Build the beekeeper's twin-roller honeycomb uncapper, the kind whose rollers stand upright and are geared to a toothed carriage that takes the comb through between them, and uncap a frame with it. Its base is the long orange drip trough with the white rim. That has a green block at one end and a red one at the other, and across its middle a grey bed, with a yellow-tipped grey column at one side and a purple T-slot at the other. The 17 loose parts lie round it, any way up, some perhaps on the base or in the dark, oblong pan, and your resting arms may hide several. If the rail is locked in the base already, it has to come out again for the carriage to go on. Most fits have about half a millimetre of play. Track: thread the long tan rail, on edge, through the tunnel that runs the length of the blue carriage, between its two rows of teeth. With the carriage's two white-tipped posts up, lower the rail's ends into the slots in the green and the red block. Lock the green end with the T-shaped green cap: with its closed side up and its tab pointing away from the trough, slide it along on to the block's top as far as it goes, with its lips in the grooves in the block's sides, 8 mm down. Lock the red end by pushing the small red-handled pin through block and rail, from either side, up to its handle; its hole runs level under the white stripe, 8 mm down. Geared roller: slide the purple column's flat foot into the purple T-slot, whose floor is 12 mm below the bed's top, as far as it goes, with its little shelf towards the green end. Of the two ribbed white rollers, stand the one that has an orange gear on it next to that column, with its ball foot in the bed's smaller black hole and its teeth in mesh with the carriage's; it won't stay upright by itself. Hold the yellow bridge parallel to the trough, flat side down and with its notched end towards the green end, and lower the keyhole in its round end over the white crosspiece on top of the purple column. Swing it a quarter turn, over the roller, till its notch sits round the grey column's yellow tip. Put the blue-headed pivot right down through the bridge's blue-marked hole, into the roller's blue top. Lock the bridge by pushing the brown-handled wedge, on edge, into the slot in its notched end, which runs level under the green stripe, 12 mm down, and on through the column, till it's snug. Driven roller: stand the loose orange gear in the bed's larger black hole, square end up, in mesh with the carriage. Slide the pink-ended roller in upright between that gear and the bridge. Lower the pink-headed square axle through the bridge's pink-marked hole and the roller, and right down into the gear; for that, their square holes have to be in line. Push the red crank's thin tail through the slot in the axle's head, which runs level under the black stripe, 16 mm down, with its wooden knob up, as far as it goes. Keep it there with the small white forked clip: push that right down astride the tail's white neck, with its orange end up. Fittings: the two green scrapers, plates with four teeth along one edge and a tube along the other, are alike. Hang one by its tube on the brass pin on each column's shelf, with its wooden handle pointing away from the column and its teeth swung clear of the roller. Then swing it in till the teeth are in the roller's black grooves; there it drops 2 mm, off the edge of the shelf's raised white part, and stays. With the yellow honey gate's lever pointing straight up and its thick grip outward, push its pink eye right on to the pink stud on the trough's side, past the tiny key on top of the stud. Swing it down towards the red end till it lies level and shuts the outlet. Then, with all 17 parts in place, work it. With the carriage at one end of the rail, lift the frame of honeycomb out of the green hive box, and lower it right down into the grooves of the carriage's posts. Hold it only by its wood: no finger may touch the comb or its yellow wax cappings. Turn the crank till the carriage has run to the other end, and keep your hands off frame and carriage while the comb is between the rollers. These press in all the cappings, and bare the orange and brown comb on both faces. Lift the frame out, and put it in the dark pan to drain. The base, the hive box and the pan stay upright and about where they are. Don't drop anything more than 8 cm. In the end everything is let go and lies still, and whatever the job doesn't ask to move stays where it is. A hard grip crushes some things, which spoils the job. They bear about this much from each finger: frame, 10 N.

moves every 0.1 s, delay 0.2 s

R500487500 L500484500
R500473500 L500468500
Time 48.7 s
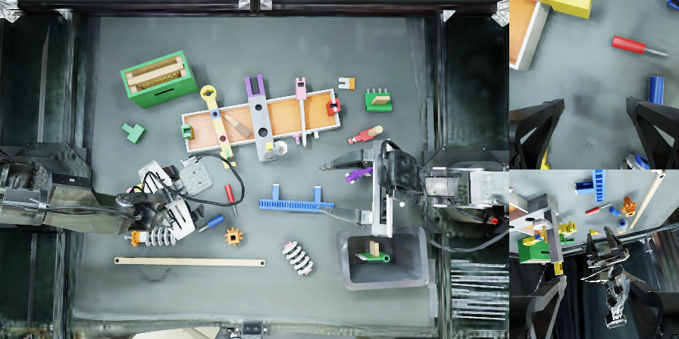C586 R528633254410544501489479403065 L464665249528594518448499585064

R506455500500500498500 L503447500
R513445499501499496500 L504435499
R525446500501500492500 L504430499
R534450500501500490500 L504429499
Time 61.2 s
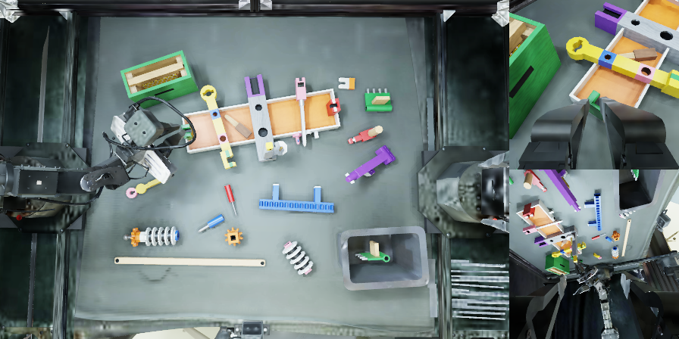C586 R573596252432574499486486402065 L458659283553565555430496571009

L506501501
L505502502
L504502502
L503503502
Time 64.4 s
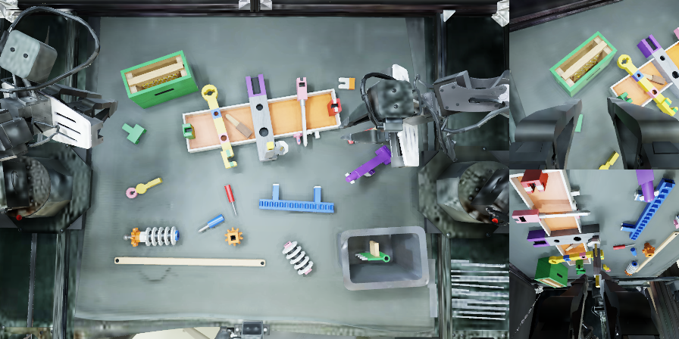C586 R538633282432573494504496400012 L434621286535580548410513542026

R505520525501506501500 L494480482492506495500
R507525530501507501500 L492477478491507495500
R506517521501506501500 L496481485494505495500
R508518519501507501500 L496480484494506495500
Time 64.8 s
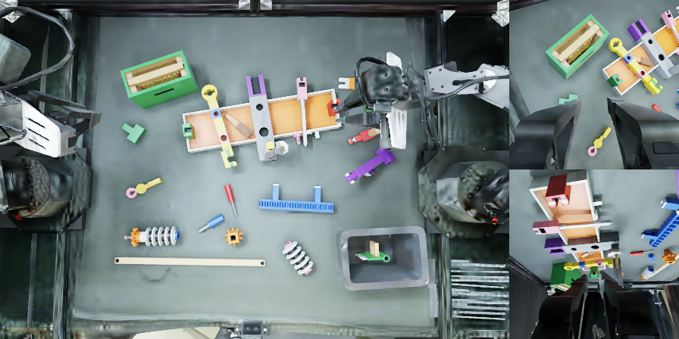C586 R539641291431572499499498400012 L431617280540584537414521546026

R510523520501507500500 L496478480494509494500
R513527523501508499500 L495475477494510493500
R511525517500507499500 L494473473494511492500
R509522510500505500500 L493472470494513491500
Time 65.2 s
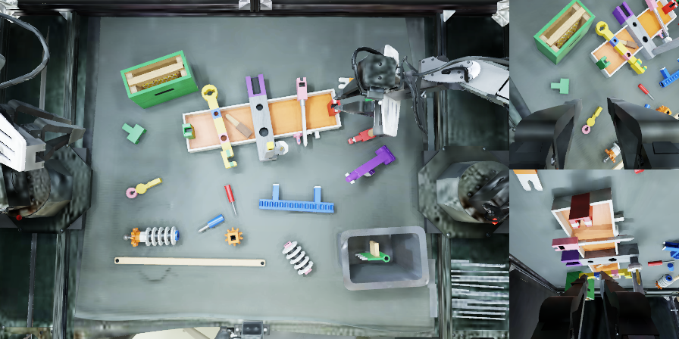C586 R542649299432573506492500400012 L428611272547584526420529552026

R506516504499503500500 L495476476496511492500
R505510502499503500500 L496477478497511493500
R504506500 L497478478498511493500
R504505499 L497479480498510493500
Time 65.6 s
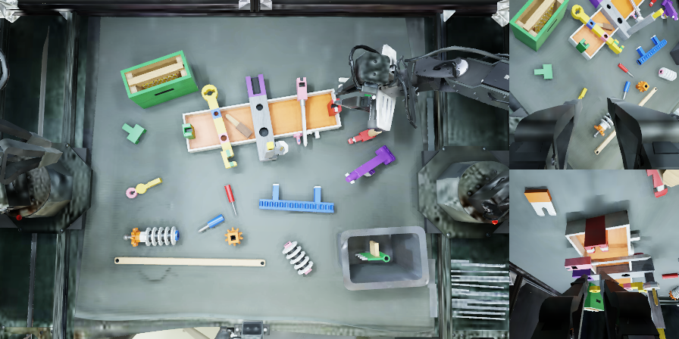C586 R543656302434574508488500401012 L424605263555582514429538560026

R503503498 L498481482499509494500
R503500499 L499483486499507495500
R503499498 L500485488500507495500
R503498498 L500487491500505495500
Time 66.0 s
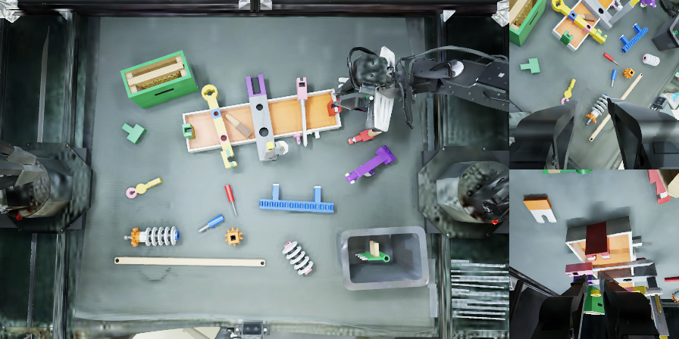C586 R543658302434574508487500401012 L422600257561579506438542566026

R503498498 L501488492500504496500
R503497498 L502488493500504496500
R503497498 L502489494500504496500
R502497498 L502489495500502496500
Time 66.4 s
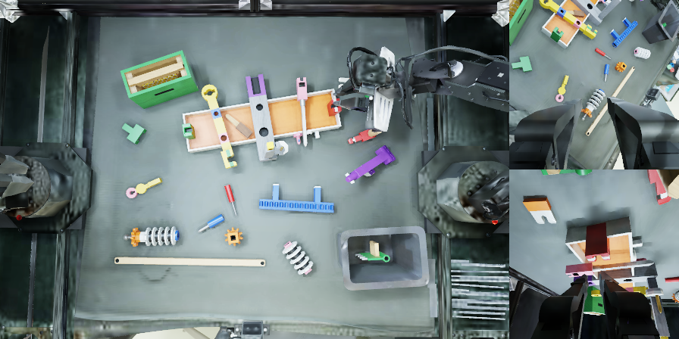C586 R544658302434574508487500401012 L421598254563578502443544569026

R503497498 L501489495501502496500
R503497498 L502490494501504497500
R503497498 L503492497501503498500
R503497498 L504493501
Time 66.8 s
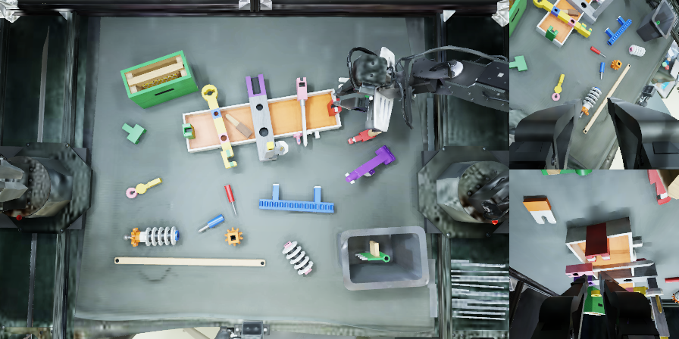C586 R544658302434574508487500401012 L420597252565576500447545571026

R502497498 L504493502
R503497498 L504493501
R503497498 L504494501
R503497498 L504494500
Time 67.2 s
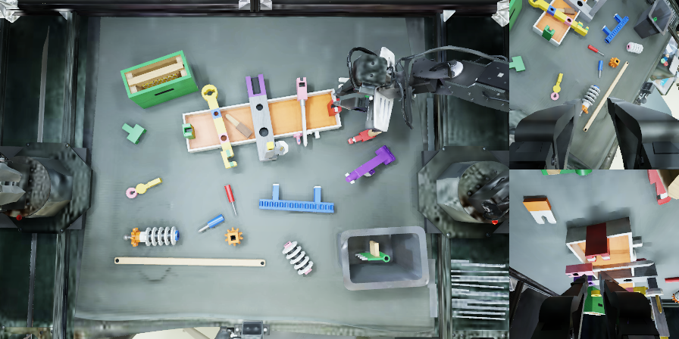C586 R544658302434574508487500401012 L420597252565576500446546571026

R503497498 L504494500
R503497498 L504494501
R503497498 L504494501
R502497499 L504494501
R501496500 L504494500
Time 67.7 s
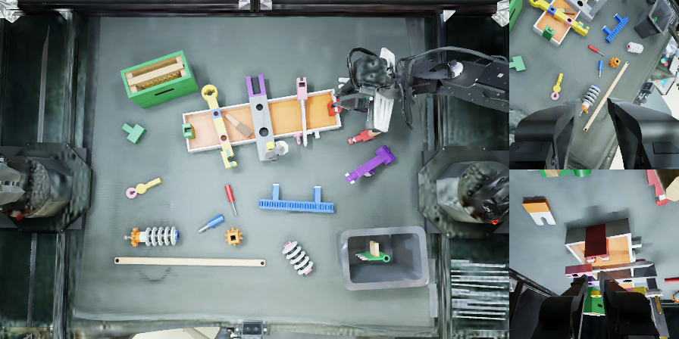C586 R544659301434575508487500401012 L420597252565576500446545571026

R502496500 L504494500
R502496499 L505494500
R502496500 L504494500
R502497500 L505494500
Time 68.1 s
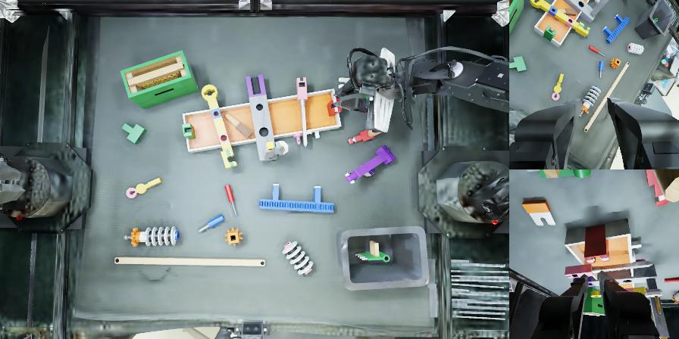C586 R544659301434575508487499401012 L420597252565576500446545571026

R502496500 L505494500
R501496499 L504494500
R501496499 L504494500
R501496499 L505494500
R501496499 L504494500
R502496499 L504494500
R501497499 L504494500
R501497500 L505494500
R501497500 L504494501
R501497500 L504494501
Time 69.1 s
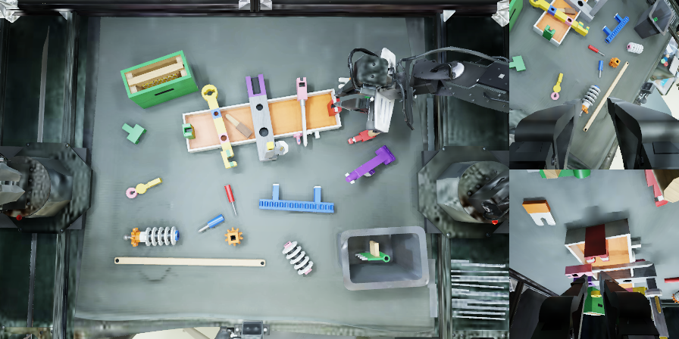C586 R544659301434574508487500401012 L420597252565576500446545571026

R501497500 L505494500
R501497500 L504494501
R501497500 L505494500
R501498499 L505494500
L504494500
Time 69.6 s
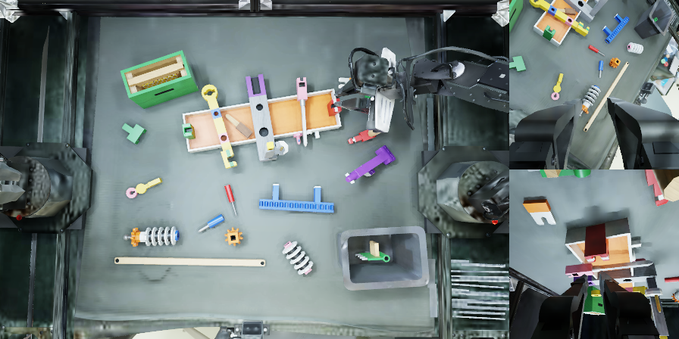C586 R544658301433574509487500401012 L420597252565576501446545571026

L504494500
L504494500
L504494500
L504494500
L504494500
L504494500
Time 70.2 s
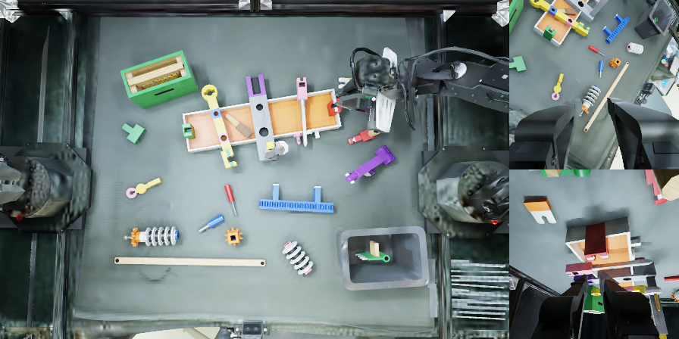C586 R544658301433574509487500401012 L420597252565576501446545571026

L504494500
L504494500
L504494501
L504494501
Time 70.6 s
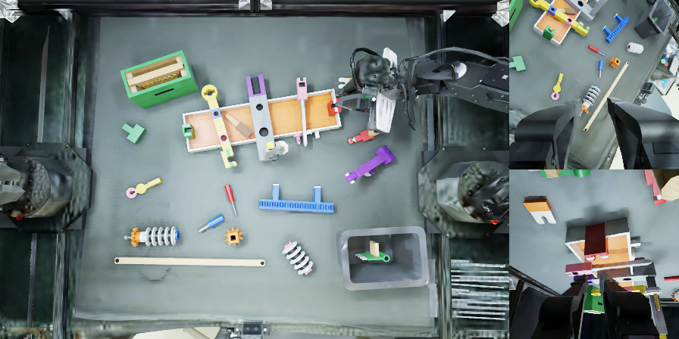C586 R544658301433574509487500401012 L420597252565576500446546571026

L505494501
L505494501
L505494500
L505494501
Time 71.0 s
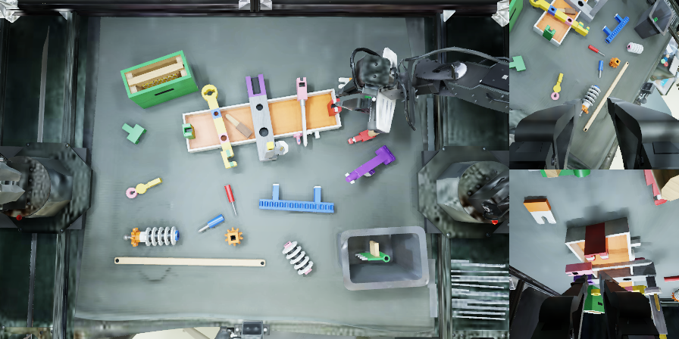C586 R544658301433574509487500401012 L420597252565576500446546571026

L505494500
L504494500
L505494500
L505494500
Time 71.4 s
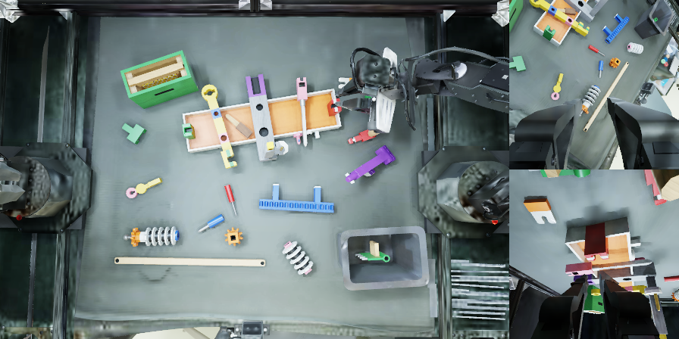C586 R544658301433574509487500401012 L420597252565576500446545571026

L504494500
L504494500
L505494500
L505494500
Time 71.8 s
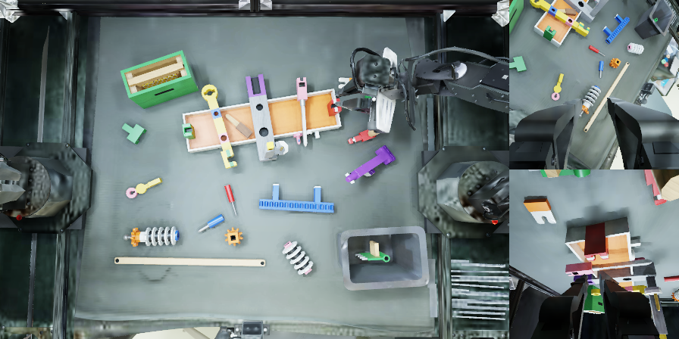C586 R544658301433574509487500401012 L420597252565576500446546571026

L504494501
L505494500
L505494500
L504494500
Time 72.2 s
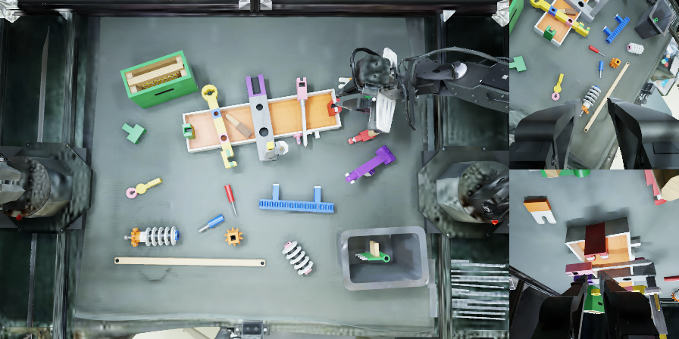C586 R544658301433574509487500401012 L420597252565576501446545571026

L504494500
L504494500
L505494500
L505494500
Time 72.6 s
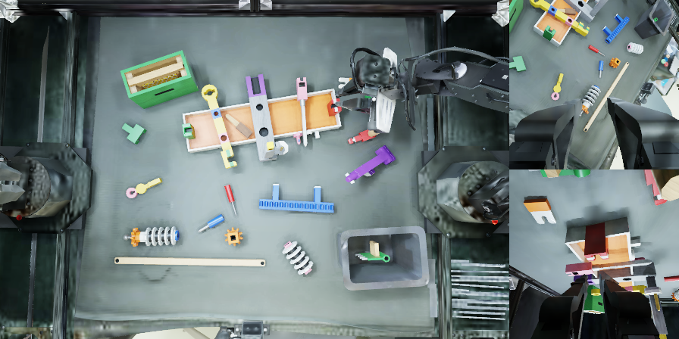C586 R544658301433574509487500401012 L420597252565576500446545571026

R500503499 L504494500
R500505498 L505494500
R501508497 L504494500
R501510497499501500500 L504494500
R501511497 L504494500
R501510497 L505494500
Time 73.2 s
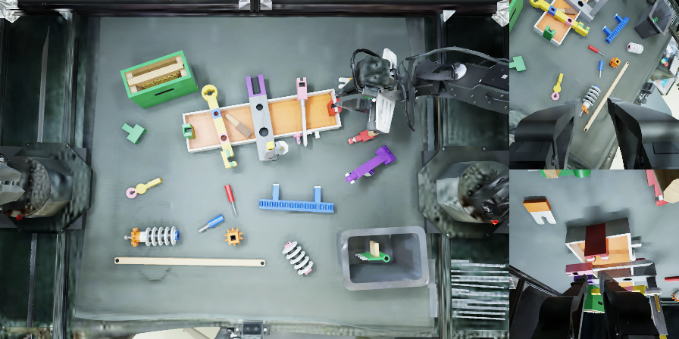C586 R544659301433573510486501401012 L420597252565576500446545571026

R501510497 L505494500
R501510497 L504494500
R501510497 L504494500
R501509497 L504494500
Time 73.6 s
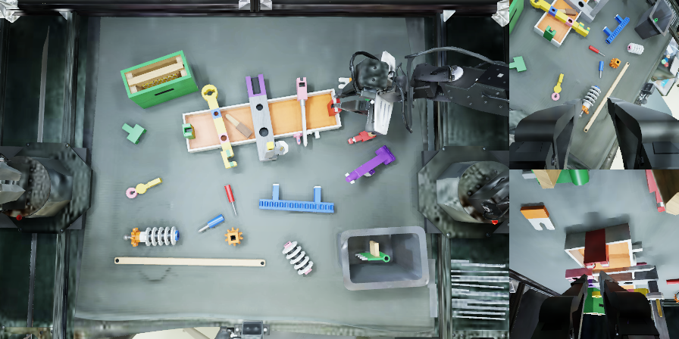C586 R544661301432573510486500401012 L420597252565576500446545571026

R501510497 L504494501
R501510498 L505494500
R500500500500500500500 L505494501
R500500500 L505494501
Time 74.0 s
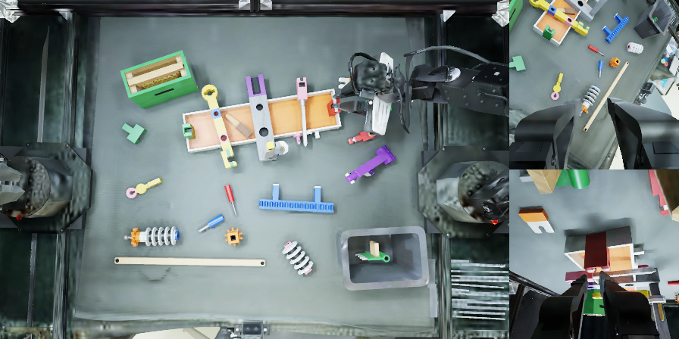C586 R544663302432573511485501401012 L420597252565576500446545571026

L504494500
L505494501
L505494500
R499502499 L505494500
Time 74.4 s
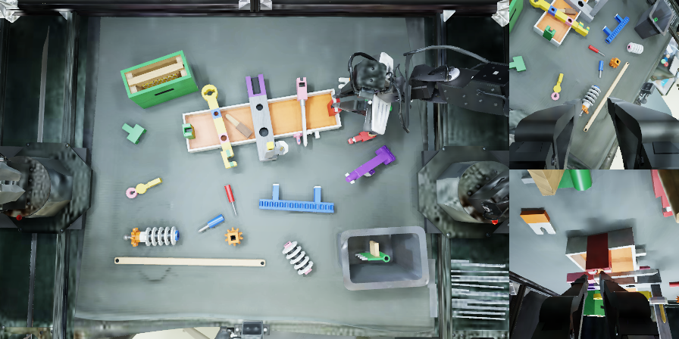C586 R544663302432573511485501401012 L420597252565576500446545571026

R499504500 L505494500
R500506500 L504494500
R500507499 L504494500
R500505498 L504494500
R500500500500500500500 L504494500
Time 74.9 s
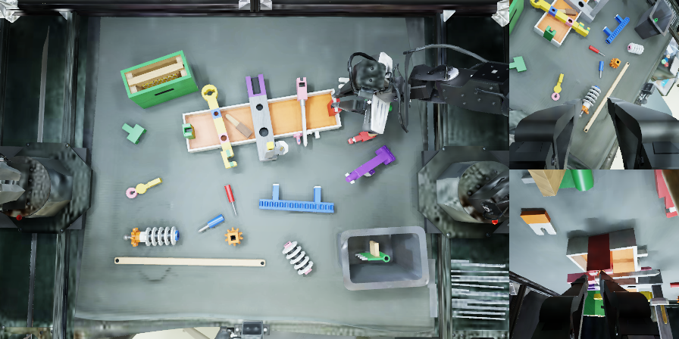C586 R544663303432572511485501401012 L420597252565576500446545571026

R500500500 L504494500
L504494500
L504495501
L504497500
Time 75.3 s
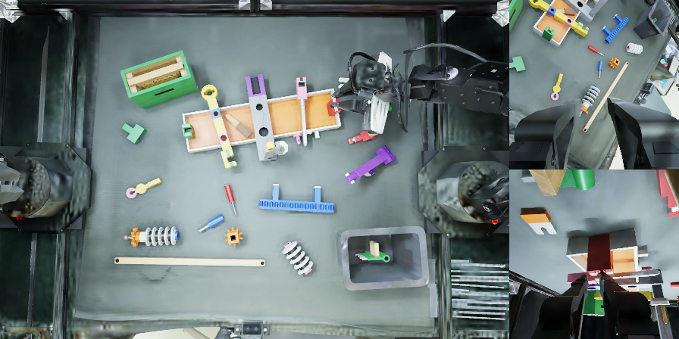C586 R544663303431572511485501401012 L420596252565576500447546571026

L502499500
hold
hold
hold
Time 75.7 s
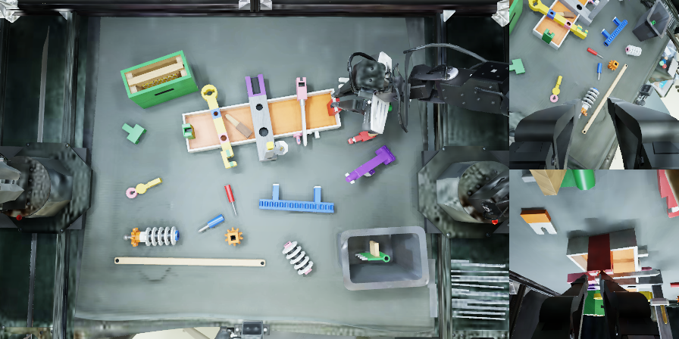C586 R544663303431572511485502401012 L421595252566575501447546571026

hold
hold
hold
hold
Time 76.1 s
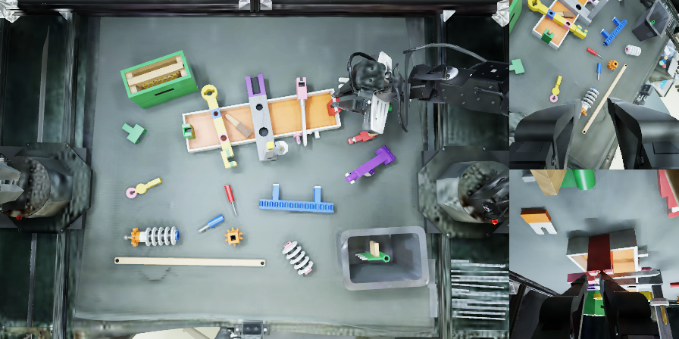C586 R544663303432572511486502401012 L421595252566575500447546571026

hold
R500485500
R500468500
R494466495505491499500
R489472491509483498500
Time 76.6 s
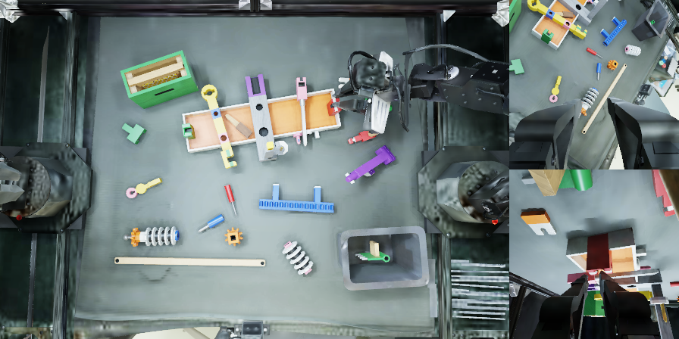C586 R544660302432573510484499401012 L421595252566575500447546571026

R487483485509479496500
R487488484508479495500
R489491485508479494500
R490493485508480494500
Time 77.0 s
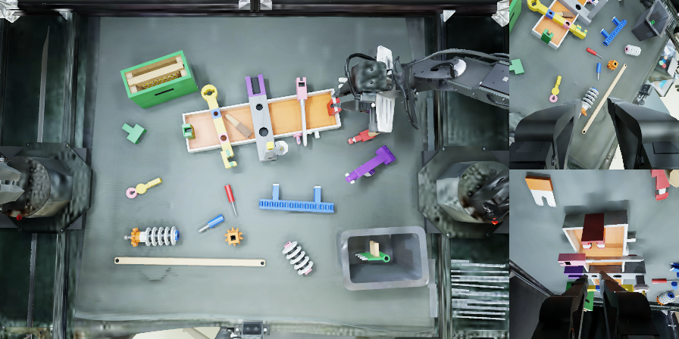C586 R541654299435576502506508400012 L421595252566575500447546571026

R491495486508480494505
R492497487508480494505
R493498488508480493506
R493499489508481493500
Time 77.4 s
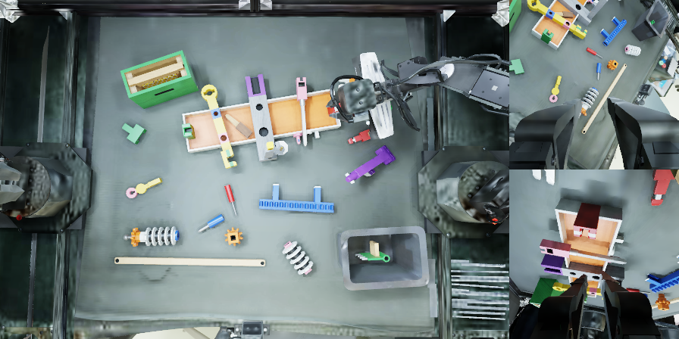C586 R538653294443582494531515406016 L421595252566575500447546571026

R494499490508481492505
R494499491509481493500
R495499492509481493500
R495500494509481492500
